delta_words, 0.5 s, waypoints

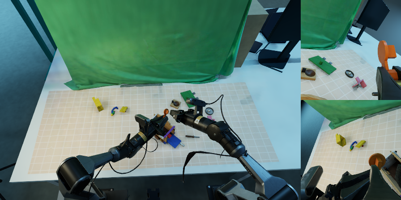R 97 724 417, -61 49 62, 75 61 26, 26. L 51 776 417, 72 3 69, 61 -48 -63, 11. Camera 1027, -2 83 56, 100 2 0

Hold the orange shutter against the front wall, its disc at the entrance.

R right 78 up 26 away 30 tipaway 26 cw 2 tipright 24 open 1 L left 7 down 1 near 16 tipaway 11 cw 1 tipleft 10 close 11
